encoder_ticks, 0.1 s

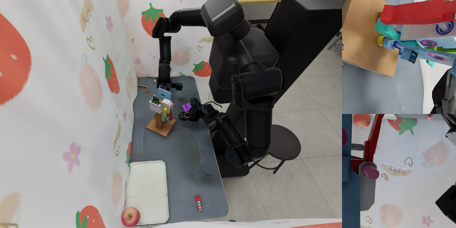R joints -71 -38 141 -89 43 2 -72, 298 -54 186, 3 99 17, -12 -16 98, 30. L joints 9 34 -74 -109 26 0 58, 201 2 67, 82 -22 -52, -26 -97 0, 13. Camera 323 575 956, -5 -56 -83, -100 10 0
1241,1611,3658,1036,2543,2067,1231,30,2152,2434,1201,802,2347,2051,2710,13

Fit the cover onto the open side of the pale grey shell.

1247,1612,3653,1037,2544,2067,1234,0,2152,2434,1201,802,2347,2051,2710,13
